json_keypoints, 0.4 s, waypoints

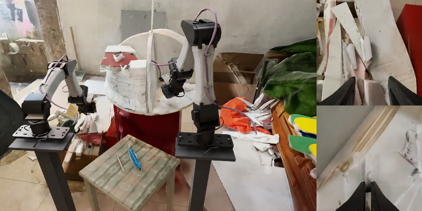R 376 -161 596, 54 30 -79, 56 -82 8, 6. L 556 347 366, 66 1 -75, 2 -100 0, 39. Camera -647 -187 1158, 85 6 -52, 7 -100 0
{"right": {"points": [311.4, -196.9, 690.0, 369.0, -150.7, 594.6, 383.7, -172.0, 596.6]}, "left": {"points": [476.8, 345.7, 455.6, 556.9, 317.6, 365.8, 555.6, 376.7, 365.6]}}

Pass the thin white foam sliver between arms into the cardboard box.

{"right": {"points": [244.6, -235.2, 729.3, 292.9, -166.6, 642.9, 308.2, -179.5, 643.5]}, "left": {"points": [372.8, 337.2, 580.0, 437.5, 269.9, 498.9, 464.6, 323.8, 498.1]}}
